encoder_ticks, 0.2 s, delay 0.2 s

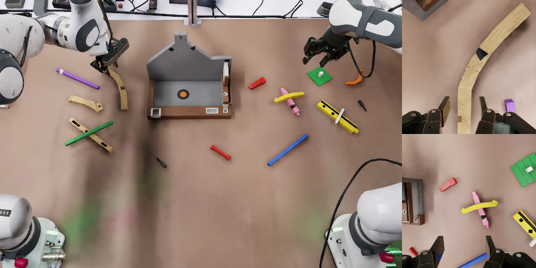R joints -1 -1 8 -123 17 123 -3, 529 -404 260, 0 25 -97, 2 -97 -25, 61. L joints -4 39 -14 -96 8 133 106, 656 341 66, -2 -3 -100, -80 60 -1, 44. Camera -188 0 1147, 45 -2 -89, -1 -100 1
2034,2037,2145,643,2244,3453,2010,61,2002,2487,1885,960,2143,3566,3257,44

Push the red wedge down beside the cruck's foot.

2034,2037,2145,643,2244,3453,2010,60,1997,2492,1888,969,2173,3561,3254,44
